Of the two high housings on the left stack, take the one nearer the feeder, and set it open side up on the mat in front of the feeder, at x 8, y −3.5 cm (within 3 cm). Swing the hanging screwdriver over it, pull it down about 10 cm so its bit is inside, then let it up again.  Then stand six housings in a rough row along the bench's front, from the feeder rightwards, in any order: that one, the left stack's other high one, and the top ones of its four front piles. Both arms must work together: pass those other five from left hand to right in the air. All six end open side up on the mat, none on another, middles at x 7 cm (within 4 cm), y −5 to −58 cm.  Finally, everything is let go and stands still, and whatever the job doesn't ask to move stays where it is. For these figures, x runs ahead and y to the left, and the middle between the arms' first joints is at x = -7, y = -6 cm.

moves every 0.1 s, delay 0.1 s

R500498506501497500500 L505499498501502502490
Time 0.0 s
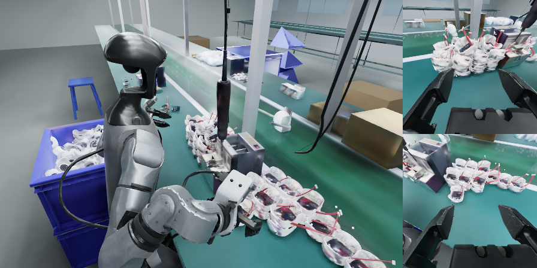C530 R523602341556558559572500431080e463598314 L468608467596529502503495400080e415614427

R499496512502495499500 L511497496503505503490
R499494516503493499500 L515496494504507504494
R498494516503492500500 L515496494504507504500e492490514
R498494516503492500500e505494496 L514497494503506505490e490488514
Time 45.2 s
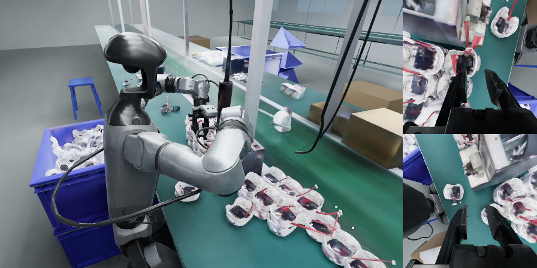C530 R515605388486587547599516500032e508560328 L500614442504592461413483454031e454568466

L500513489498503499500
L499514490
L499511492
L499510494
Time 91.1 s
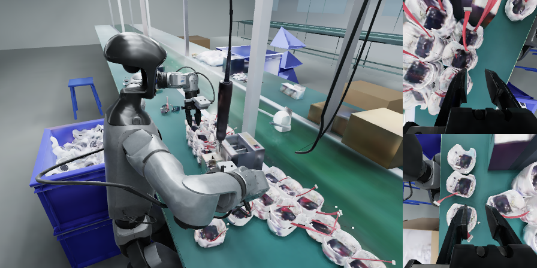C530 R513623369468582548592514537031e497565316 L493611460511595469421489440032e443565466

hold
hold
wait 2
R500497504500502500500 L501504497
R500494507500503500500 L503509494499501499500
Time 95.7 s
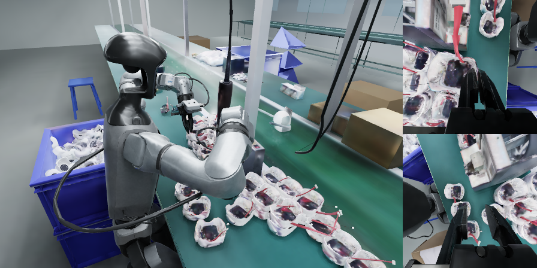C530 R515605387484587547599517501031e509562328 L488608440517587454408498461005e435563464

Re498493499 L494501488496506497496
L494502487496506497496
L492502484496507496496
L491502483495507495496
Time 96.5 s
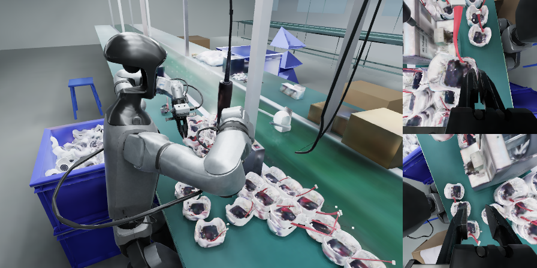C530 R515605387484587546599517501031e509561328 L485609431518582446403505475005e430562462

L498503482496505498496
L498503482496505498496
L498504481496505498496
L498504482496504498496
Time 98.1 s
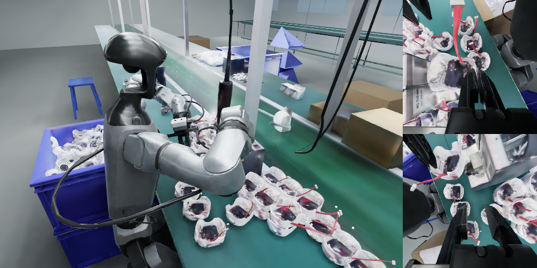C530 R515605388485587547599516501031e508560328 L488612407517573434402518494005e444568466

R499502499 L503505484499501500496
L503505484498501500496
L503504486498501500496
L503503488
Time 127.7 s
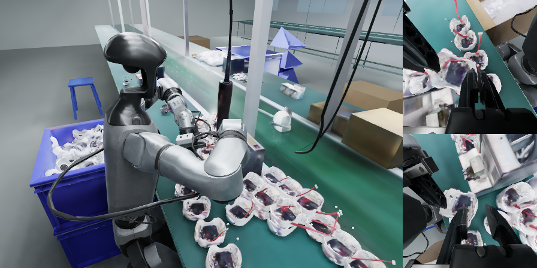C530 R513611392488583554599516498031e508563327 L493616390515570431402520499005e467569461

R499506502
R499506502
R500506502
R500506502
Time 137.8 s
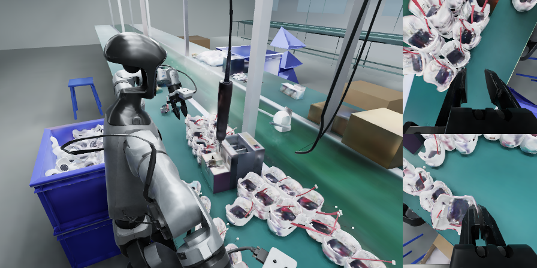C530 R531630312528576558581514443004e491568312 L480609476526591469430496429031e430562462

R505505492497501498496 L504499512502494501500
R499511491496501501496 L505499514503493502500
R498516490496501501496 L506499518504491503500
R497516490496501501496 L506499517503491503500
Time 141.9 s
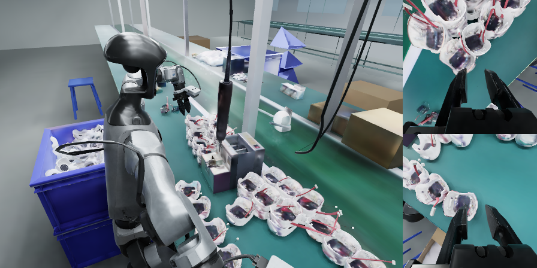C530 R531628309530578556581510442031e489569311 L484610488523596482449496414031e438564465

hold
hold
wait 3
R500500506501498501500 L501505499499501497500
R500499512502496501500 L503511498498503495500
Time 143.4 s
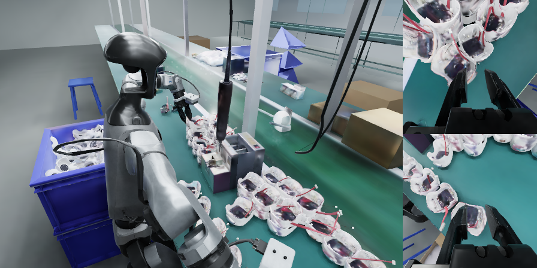C530 R532627319521576562586515452031e490566312 L485620486532592476440499420031e438566465

R500498512500495501500 L503507498498502496500
R501498515500494501500 L502506499499501497500
R501498516500494501500 L501502500
R501498516500493501500 L500500500500499499469
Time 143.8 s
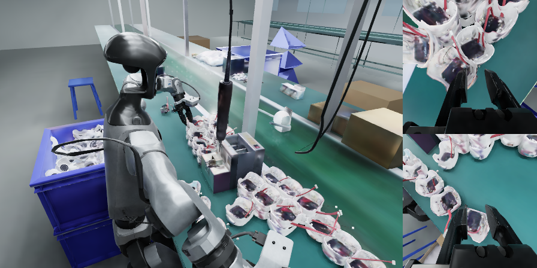C530 R532626324516576563589517458031e491565313 L486621486534590474439501421031e438567466

R500498516500493501500 L499500500499499499469
R500498515500493500500 L499500500499499500483
R500499516500493501500 L498500500499499500494
R501498516500493500500 L498501501499499501495
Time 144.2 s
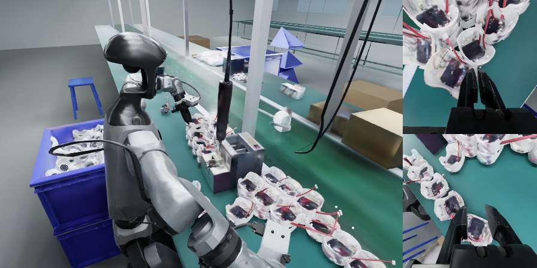C530 R532626329510575565592518465031e491564313 L487621486535590474439501421006e438567466

R501498517500493500500 L498501501500499501495
R500499514500494501500 L498495501
R501498511500495500500 L499489500
R501498509500496500500 L500484500
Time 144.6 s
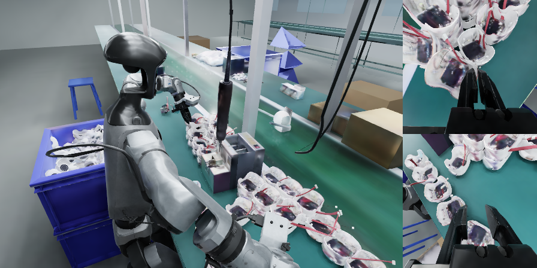C530 R532625333505575565594519470031e492564313 L486620486535590474440500420006e438566465

R500499510501496500500 L503482499
R501499508501497500500 L504487498
R500499509500497500500 L502488496
R500499510500497500500 L501486494
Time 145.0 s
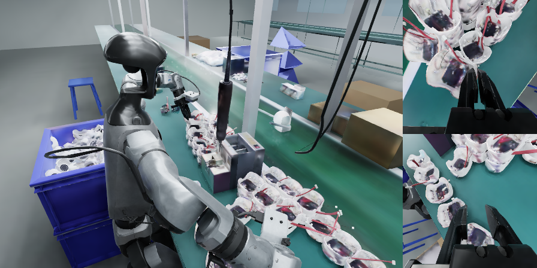C530 R531625336502575566594521473031e492564314 L486615486534590474441499420005e437565465

R500498511500496499500 L502483492500502498495
R501497511500496499500 L501483491500503498495
R500498511500496499500 L501483491500503498495
R501498511500496499500 L502482491
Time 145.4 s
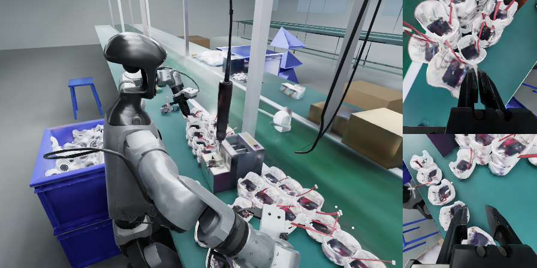C530 R531625338500575566595521476031e493564314 L485610484535590473440499420005e435564464

R501498509500497499500 L503486493
R500497512499497499500 L501491489500507497495
R499498515498497499500 L499494486499512496495
R498497517498496498500 L499494484499515494495
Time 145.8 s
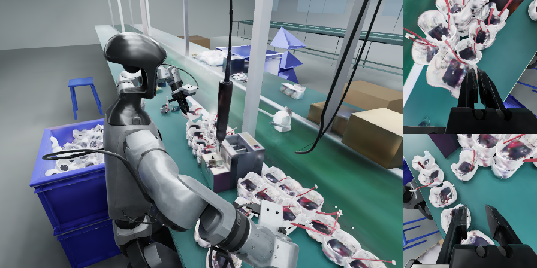C530 R530625342498576565595521478031e493563314 L484607481535589471436500423005e432563463

R498498518499496498500 L499496482498514495495
R497497519499496498500 L498498481498512495495
R497497520499496498500 L498499480498511496495
R496497519498495499500 L498499479498511496495
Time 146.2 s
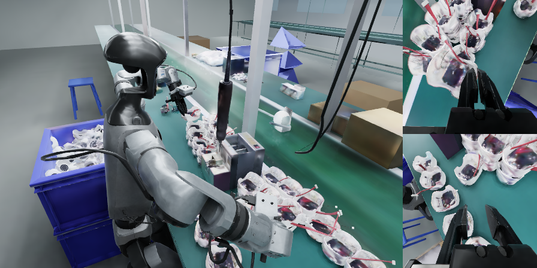C530 R529625347496577563596521480031e493561314 L482607476534587464427501432005e430562462

R497498518498496499500 L499499481499510496495
R497497518498496498500 L498500481499510496495
R496497518498496498500 L498500481499510496495
R496496519498496498500 L498500481498511496495
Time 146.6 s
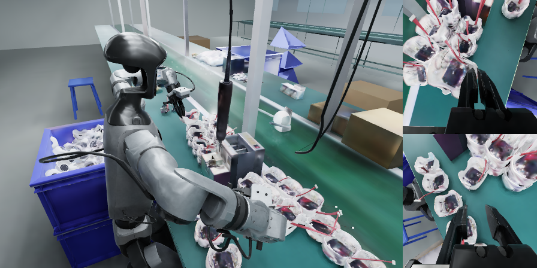C530 R527625352494579561596521483031e493560315 L480607470533585460420503439005e427562461

R496497519498496498500 L498499480498511496495
R496497518498496498500 L498499481498510496495
R496494518498496498500 L497499481498509496495
R496492518499496498500 L497500481498510496495
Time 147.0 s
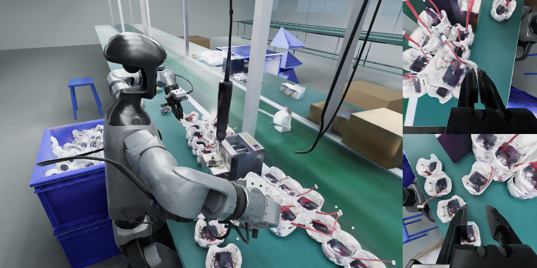C530 R525624357492581559597520485031e493560315 L479607464532583455415504448005e425561460

R496491518499496498500 L497500480498510495495
R496491518498496498500 L497500480498511495495
R497490517499496498500 L497500481498510496495
R496490518499496498500 L498500481498510496495
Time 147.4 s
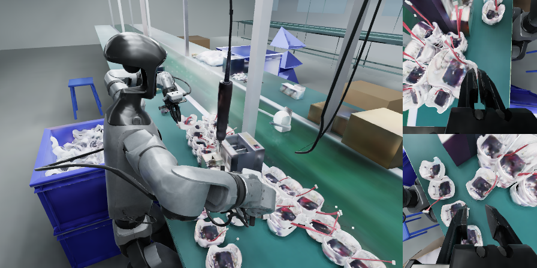C530 R524622362491583556597519487031e494560315 L477607459530581450410507457005e423561459

R495490518499496498500 L498500480498510496495e500494498
R496489518499496498500 L498500480498510496495e500494498
R495489518499496498500 L501496480498511495495
R496490517499496498500 L504494481499510493495
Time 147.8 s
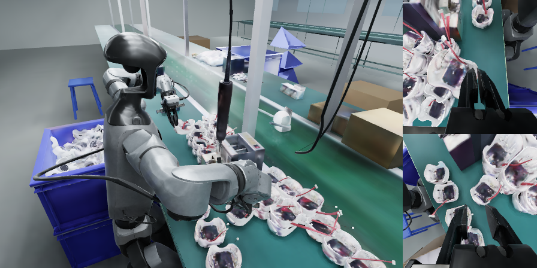C530 R522619367489584554598519490031e495560316 L475608453527579445406508466005e422560458

R496490516499497498500e507510501 L503497481499508495495
R496489516499497498500 L504499480499506496495
R497487517499497497500 L504501480499505498495
R498485517499496497500 L504501481499505498495
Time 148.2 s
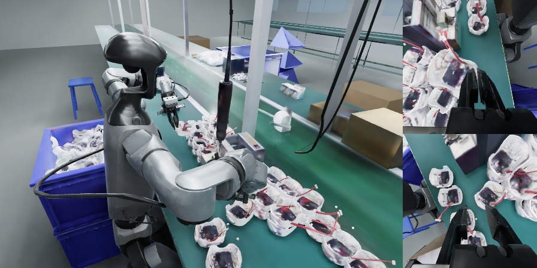C530 R521616372488585552598519491031e497563317 L476608447526577442405511471005e422559457

R496487516499496498500 L504500481500505498495
R496488514499497498500 L504500481500505498495
R497489514499497498500 L503501481500504498495
R497490513499497498500 L504501482499504498495
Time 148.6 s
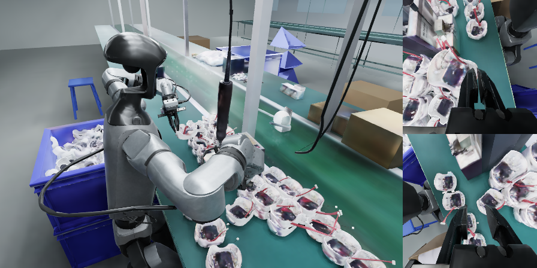C530 R519612376487586550598519494031e501565319 L477609442525577441404512475005e422559457

R497490513499497498500 L505501481499504498495
R496491512499497498500 L506501481499504498495
R496491513499497498500 L506501480500504499495
R497491512499497498500 L506501480500505499495
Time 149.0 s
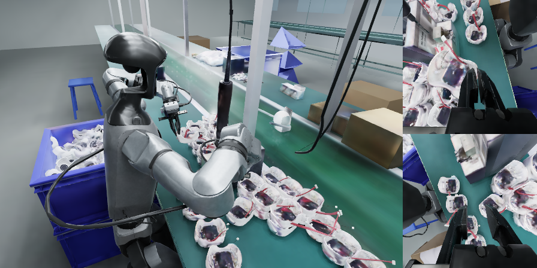C530 R518610380485587548598518496031e505566322 L478609436525576440404513477005e423560458

R497491512499498498500 L505501480500505498495
R498490512499498498500 L505501481499504498495
R499492509 L504500486499503498496
R500493507 L504500485499504499496
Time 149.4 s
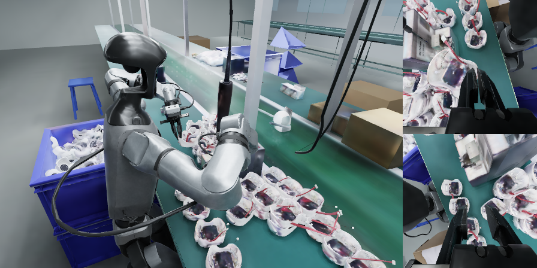C530 R516607384484587546598519498031e508566326 L480610431524576439403514480005e424560459

R500494507500499498500e503490505 L504500483499504499496
R500493510500498497500e503489506 L505501480499504498496
R499494510500498498500 L505501480499504498496
R498496509 L505500480499504498496
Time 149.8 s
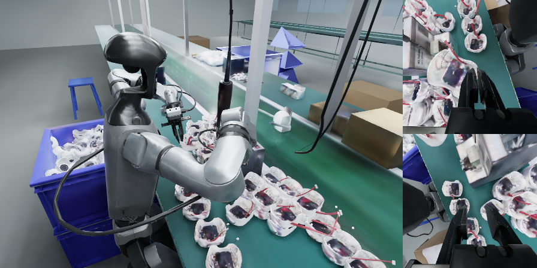C530 R516606385485588544598518498031e509564328 L482611426523575438403515482005e427561461

R498494508 L505500480499504498496
R499493509501498498500 L504500480499504499496
R500494508501497498500e501490505 L502500484499504499496
R501495506501498497500e499489502 L503500485499503499496
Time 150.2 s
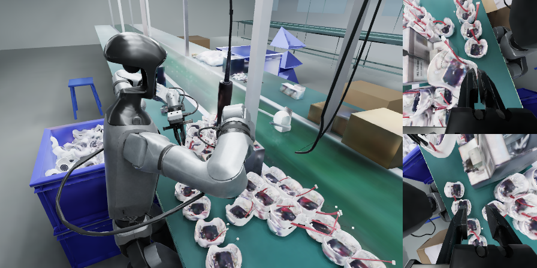C530 R515605387484589543598518499031e510563329 L483611421521575437402516486005e430562462

R501497504 L504500483499504498496
R499499504 L504500480499504498496
R501497505502498498500 L504500480499504499496
R502496505502498497500 L503501480499504499496
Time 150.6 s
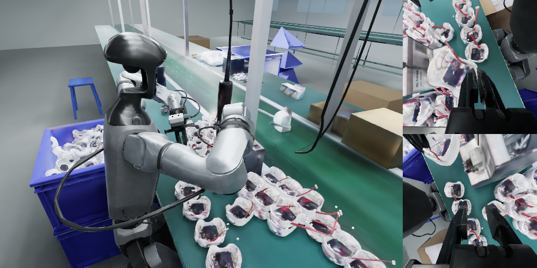C530 R515605387484589543598519498031e510561329 L485612416521574436402517488005e434564464

R501496504501498498500 L504501481499504499496
R501498503 L503501481499504498496
Re498493499 L502500486499504498496
Re497492498 L502500486499503499496
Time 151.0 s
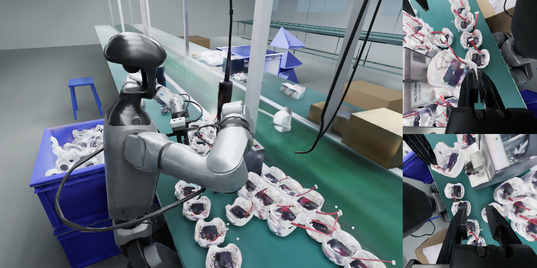C530 R515604388485589544599516500031e510560330 L487613411519574435402517491005e441566466

L504500484499503499496
R497502499 L504500481499503499496
L505501482
L504501482500502498496e522511501
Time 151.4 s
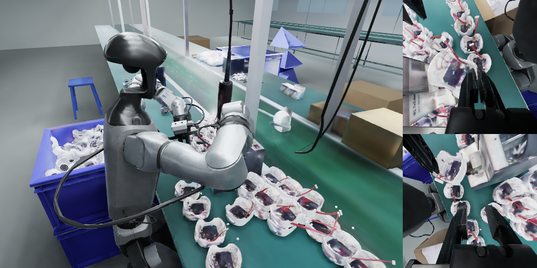C530 R515604388485589544599517500031e509559330 L489613406518573434402518493005e447568466

L504501482499503498496e522511500
L505500484499502498496
L505498487500502498496
L504499488
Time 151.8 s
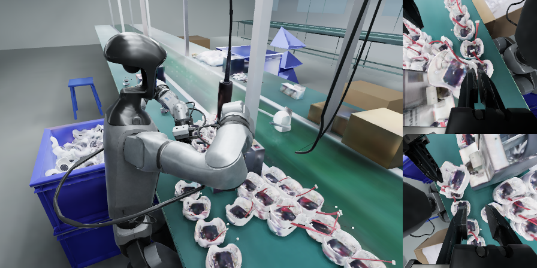C530 R515604388485589544599517500031e509559330 L490614400517573434402518495005e453571466

L504499488
L503500488499502498496
L503499490499502498496
L504499491
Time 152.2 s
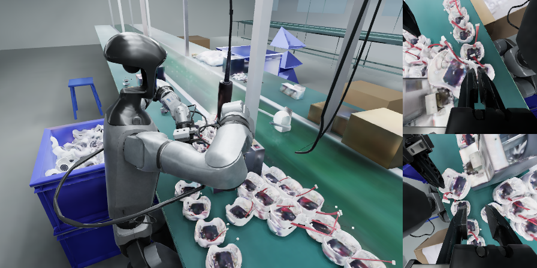C530 R515604388485589544599517500031e509559330 L491615397516573433402518496005e458572465

L503500491
L503499491
L502499492
Re498495499 L502499492
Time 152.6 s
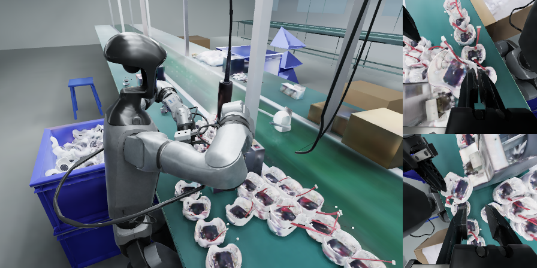C530 R515604388485589544599517500031e509558330 L492615395516573433402518496005e461573464

Re498495499 L502499493
L501499493500502498496
R499503500 L501498493500502498496
L501498493499502498496
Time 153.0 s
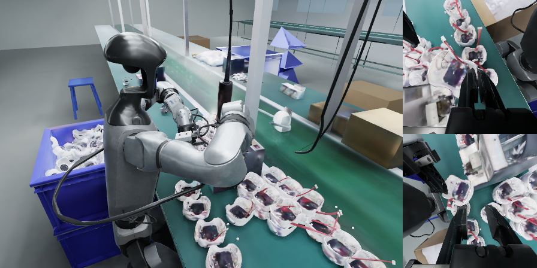C530 R515604388485589544599517500031e509557330 L492616393516573434402518496005e464573463

L502499493
L502499493
L502499492
L501499493
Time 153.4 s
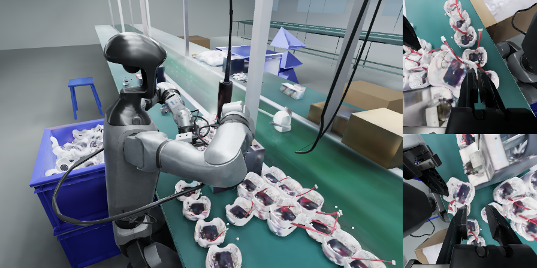C530 R515604388485589544599517500031e509558330 L493616392516573433402519496005e466574462

L501499492500502499496
L501498493
L501497495
L501497497
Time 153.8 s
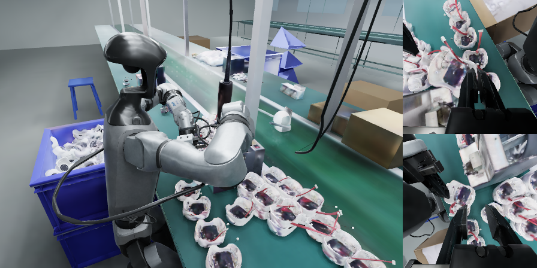C530 R515604388485589544599517500031e509557330 L493616390516573434402518497005e467574461

L500497497499502498496
L500497497499502498496
L499497496499502498496
L500498497
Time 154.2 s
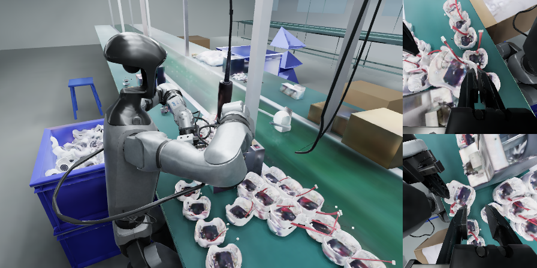C530 R515604388485589544599517500031e509557330 L493616390515573433402518497005e468574461

L500498498
hold
hold
hold
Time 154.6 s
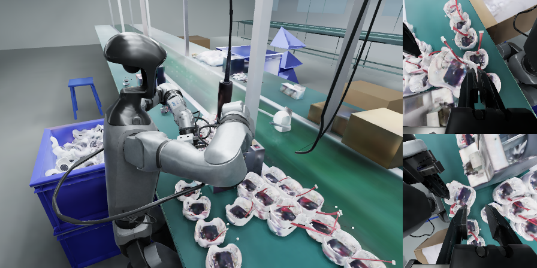C530 R515604388485589544599517500031e509558329 L494616390516572433402519497005e468574461

hold
R498503502504501500500
R496506505507503500500
R494508506508503500500
R494506508508502500500
R495506507508502500500
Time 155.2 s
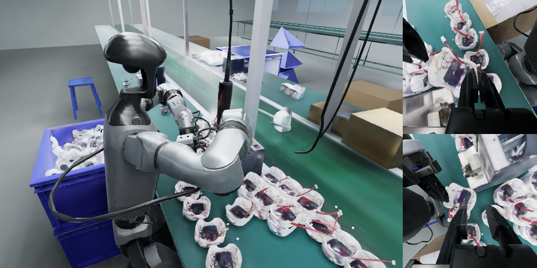C530 R515607389487585551599516497031e507559327 L494616390516572433402519497005e468574461

R495505506507502500500
R495505505506502500500
R495504505506501500500
R496504504505501500500
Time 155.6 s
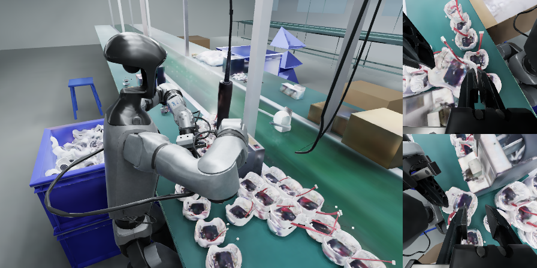C530 R514609391489581558599516496031e506560325 L494616390516572433402520497005e468574461

R497504503
R498505502
R498506501
R498506502
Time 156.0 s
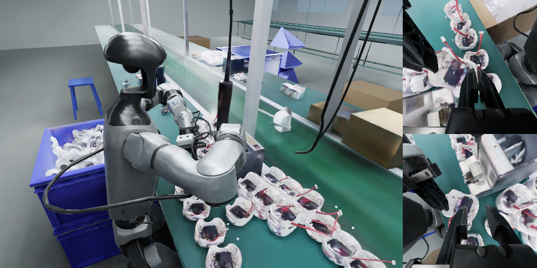C530 R513610392490579560599516495031e505561324 L494616390516572433402520497005e468574461

R498506502
R498506501
R498506501
R498506501
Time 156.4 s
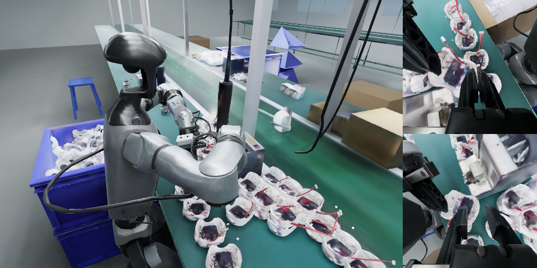C530 R513611393490579560599516496031e506562325 L494616390516572433402520497005e468574461

R498507501
R498507501
R498506501
R499504501
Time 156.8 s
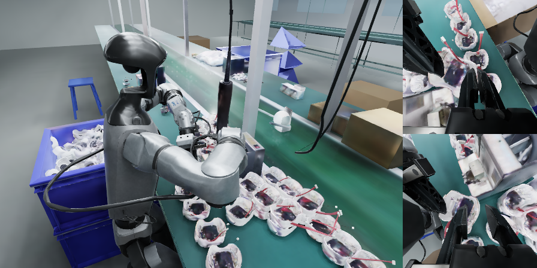C530 R513613394489579560599516496031e507563325 L494616390516572433402520497005e468574461

R499503500
R499502499499500500468
R499502499499500500468
R498502499499500501483
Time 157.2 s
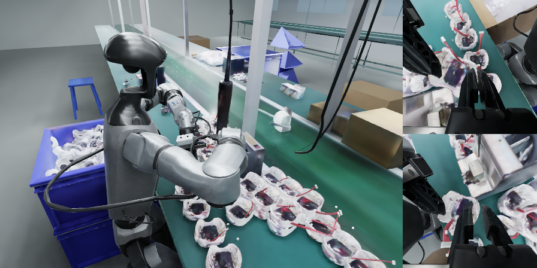C530 R513613394491579560599515495009e507563326 L494615390517572432402520497005e468574461

R497501499499499501491 L500502501
R497501499500499501492 L500502501
R497501499500499501492 L500502502
L500502502
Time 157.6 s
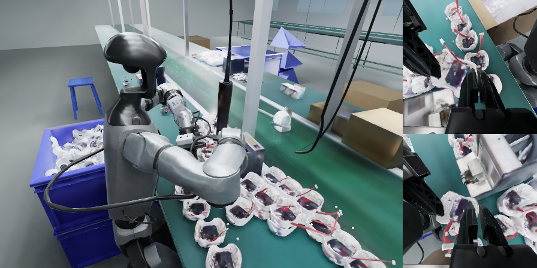C530 R513614394490579560599516495009e507563326 L494615389516572432402520498005e468574461

L501501502
L501501502
L500501502
L500501502
hold
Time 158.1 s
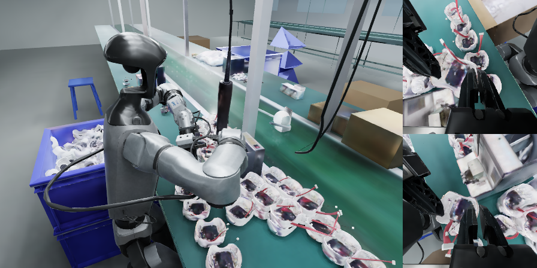C530 R513613394490579560599516495009e507563325 L494615389516572432402520498005e468574461

L500501501
hold
L500502501500500500528
L500501501500500500528
R501500500500500500495 L501501501500499500519
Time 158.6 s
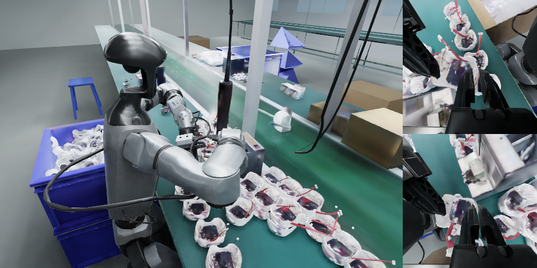C530 R512614394488579560598517497005e507563325 L494616390516573433402519497030e468574461

R504500501 L500498498
R503500501 L500498498
R503500501 L500498497
R502499501 L500498498
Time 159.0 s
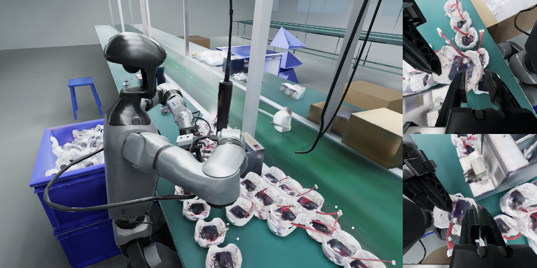C530 R512614394488579560598518496004e507563325 L494616390516573433402520497031e467574461

L499494500
L499490503
L499486505
L498485505
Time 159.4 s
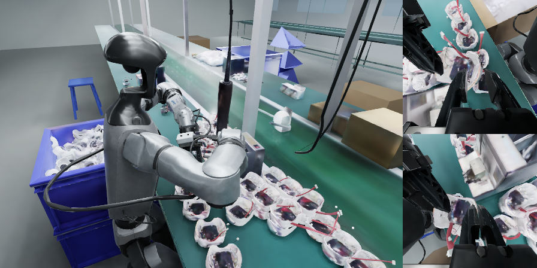C530 R512614394489579560598517496004e507563325 L494613391517572433402520497031e466572462

L497484505
L497484506
L497486505
R502500495500501500496 L498491504
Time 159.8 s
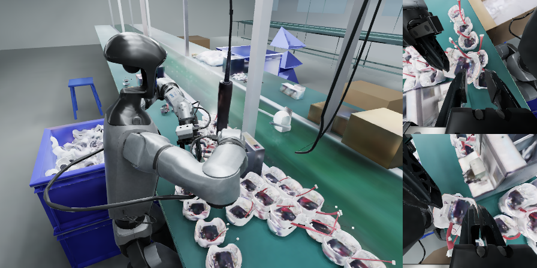C530 R512614394489579560598517496004e506563325 L493608393517572433402520497031e463569463

R505501489501503500496 L498496504
R506502485502503500496 L499499505
R504501485502502500496 L500500505500500501500
R504501486502502499496 L500500505
